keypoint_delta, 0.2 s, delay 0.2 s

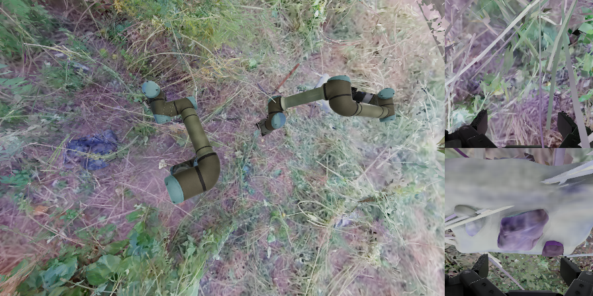R 1244 932 595, -60 64 47, -62 0 -79, 87. L -144 1023 401, 5 98 20, -59 -13 80, 87. Camera 1243, 24 97 10, 97 -24 0

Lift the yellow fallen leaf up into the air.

R500500500503500503497500496 L451561346481505487491500483
